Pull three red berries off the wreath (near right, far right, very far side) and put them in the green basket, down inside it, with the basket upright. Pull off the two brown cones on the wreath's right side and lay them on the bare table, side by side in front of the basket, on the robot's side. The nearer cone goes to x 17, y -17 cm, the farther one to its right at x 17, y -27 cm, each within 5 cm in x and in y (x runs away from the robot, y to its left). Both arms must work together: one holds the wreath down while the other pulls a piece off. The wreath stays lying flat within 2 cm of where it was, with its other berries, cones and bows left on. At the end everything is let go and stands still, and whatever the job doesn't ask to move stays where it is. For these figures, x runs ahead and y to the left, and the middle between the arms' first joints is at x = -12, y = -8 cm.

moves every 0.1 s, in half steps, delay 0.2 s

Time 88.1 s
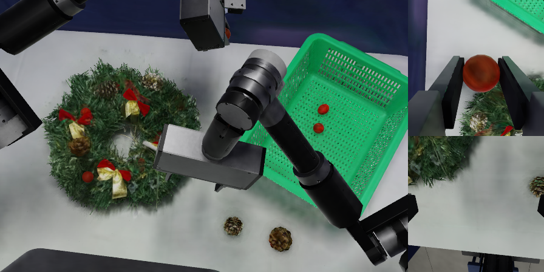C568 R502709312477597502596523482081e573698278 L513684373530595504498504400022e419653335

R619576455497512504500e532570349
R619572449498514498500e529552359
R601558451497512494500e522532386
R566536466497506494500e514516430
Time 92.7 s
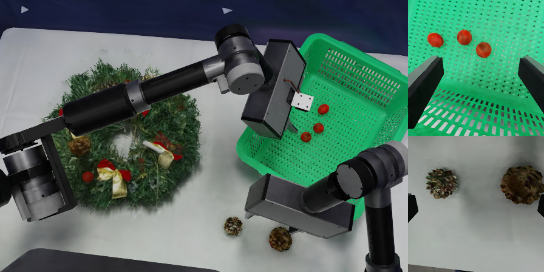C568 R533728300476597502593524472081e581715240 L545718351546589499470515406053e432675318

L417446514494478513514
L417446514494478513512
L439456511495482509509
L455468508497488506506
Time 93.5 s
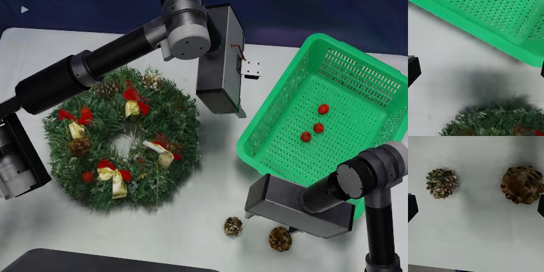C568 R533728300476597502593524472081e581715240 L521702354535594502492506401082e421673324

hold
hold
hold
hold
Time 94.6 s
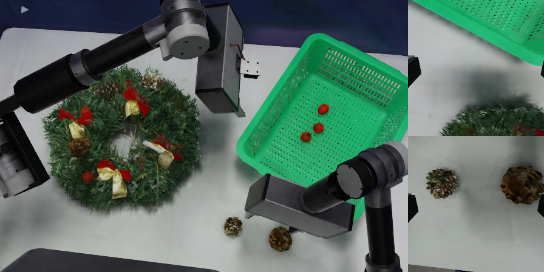C568 R533728300476597502593524472081e581715240 L521702354535594502492506401082e421672324

done
